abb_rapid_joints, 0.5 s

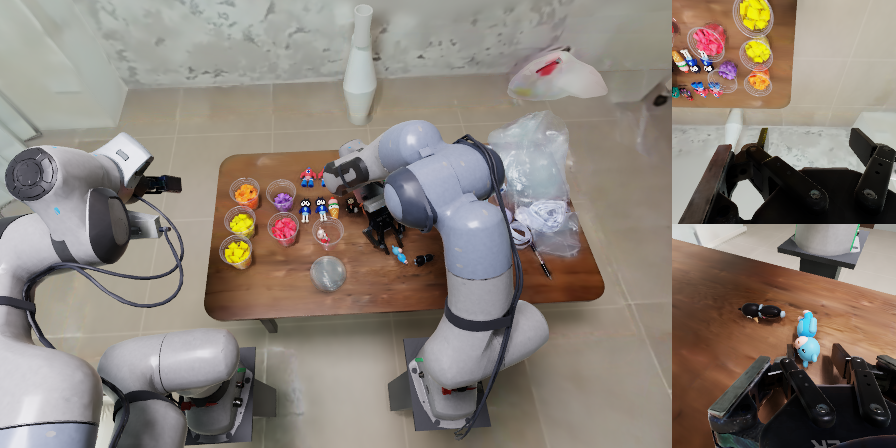R joints 20 39 0 -109 -5 91 -5, 345 -211 20, -76 -37 -54, -45 89 2, 47. L joints 4 -62 7 -159 1 126 9, 353 362 394, 50 -2 -87, 0 100 -2, 88. Camera -117 -1 1090, 46 -3 -89, -6 -100 0
T_ROB_R: MoveAbsJ [19.7,38.5,-0.3,-109.5,-5.5,91.4,-5.0], vmax, fine, tool0;
T_ROB_R: g_MoveTo 46.6;
T_ROB_L: MoveAbsJ [4.4,-62.2,7.2,-158.6,0.7,126.4,8.7], vmax, fine, tool0;
T_ROB_L: g_MoveTo 88.0;

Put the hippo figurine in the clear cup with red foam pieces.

T_ROB_R: MoveAbsJ [19.9,36.4,-0.5,-113.5,-6.5,95.2,-4.7], vmax, fine, tool0;
T_ROB_R: g_MoveTo 47.4;
